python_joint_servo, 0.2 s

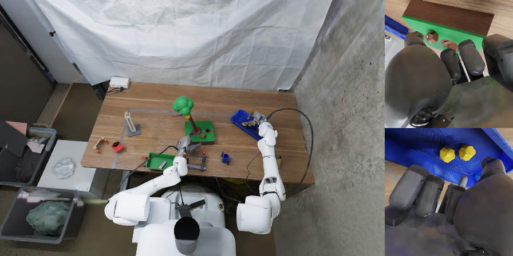R joints -33 -33 -13 -74 -34 -13 28, 699 -327 69, 16 41 -90, -86 51 8, 38, tips -32 -143 236, -29 -189 237, -7 -141 131, 15 -145 126, 32 -145 125. L joints 49 32 53 -125 4 57 34, 502 5 99, 42 -58 -70, 79 61 -4, 52, tips -52 131 239, -52 193 240, -17 134 146, 1 139 144, 16 149 121. Camera -128 5 1299, 51 3 -86, 8 -100 2
right.servo_j([-0.580, -0.570, -0.220, -1.296, -0.588, -0.235, 0.488])
right.gripper.move(0.038)
right.move_thumb(-0.032, -0.143, 0.236)
right.move_index(-0.029, -0.189, 0.237)
right.move_middle(-0.007, -0.141, 0.131)
right.move_ring(0.015, -0.145, 0.126)
right.move_little(0.032, -0.145, 0.125)
left.servo_j([0.854, 0.552, 0.934, -2.176, 0.065, 1.001, 0.600])
left.gripper.move(0.052)
left.move_thumb(-0.052, 0.131, 0.239)
left.move_index(-0.052, 0.193, 0.240)
left.move_middle(-0.017, 0.134, 0.146)
left.move_ring(0.001, 0.139, 0.144)
left.move_little(0.016, 0.149, 0.121)

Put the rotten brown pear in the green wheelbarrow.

right.gripper.move(0.041)
right.move_thumb(-0.031, -0.143, 0.235)
left.servo_j([0.791, 0.521, 0.969, -2.131, 0.078, 1.036, 0.581])
left.gripper.move(0.051)
